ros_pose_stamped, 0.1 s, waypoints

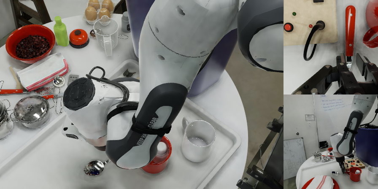R 540 152 29, -8 -16 -98, -91 41 0, 26. Camera 258 466 914, 30 -48 -82, -85 -53 0
pose: {position: {x: 0.5403, y: 0.1519, z: 0.0290}, orientation: {x: 0.541, y: -0.836, z: 0.047, w: 0.076}}
gripper: {position: 0.0257}

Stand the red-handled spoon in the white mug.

pose: {position: {x: 0.5420, y: 0.1529, z: 0.0230}, orientation: {x: 0.542, y: -0.836, z: 0.047, w: 0.073}}
gripper: {position: 0.0264}
